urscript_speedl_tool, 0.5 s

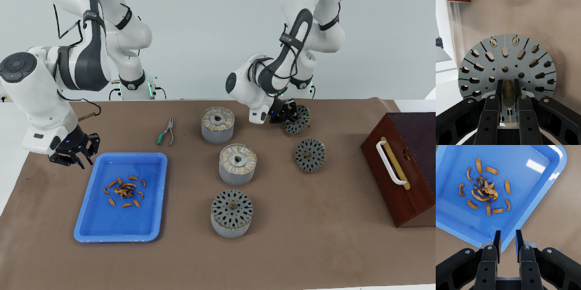R -370 662 419, 0 100 1, -84 0 -55, 21. L 331 791 730, 79 60 10, -59 80 -9, 16. Camera 865, 2 80 60, 100 -3 0

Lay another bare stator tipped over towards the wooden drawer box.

speedl(in_tool([0.000, 0.000, 0.000, 0.00, 0.00, 0.00]), a=5) # right
rq_move(195) # right
speedl(in_tool([-0.001, 0.000, -0.012, 0.01, 0.00, 0.01]), a=5) # left
rq_move(109) # left
